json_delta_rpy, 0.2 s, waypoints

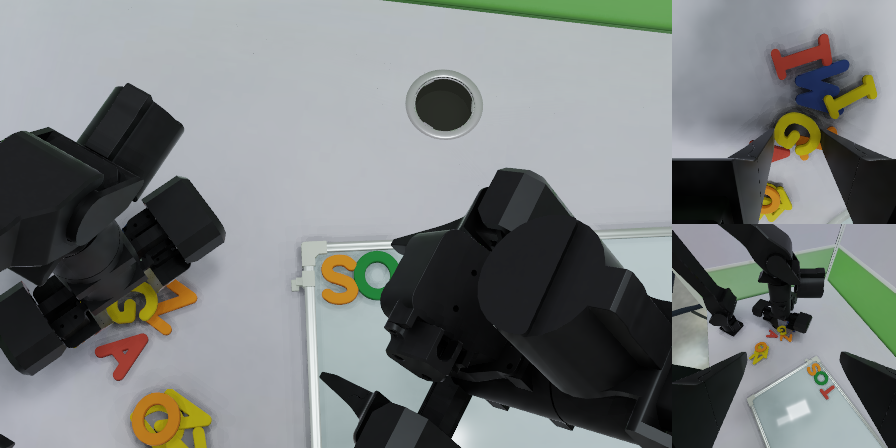R 119 22 282, 26 72 -64, 94 -35 -1, 86. L 174 225 20, -1 -6 -100, 69 -72 3, 39. Camera -49 23 914, 33 4 -94, 13 -99 0

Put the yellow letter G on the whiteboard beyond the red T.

{"right": {"position": {"x": 0.0, "y": 0.0, "z": 0.1}}, "left": {"position": {"x": -0.3, "y": 0.1, "z": 15.2}, "rotation": {"roll": 0.0, "pitch": 0.1, "yaw": 0.0}, "grip": 0.36}}
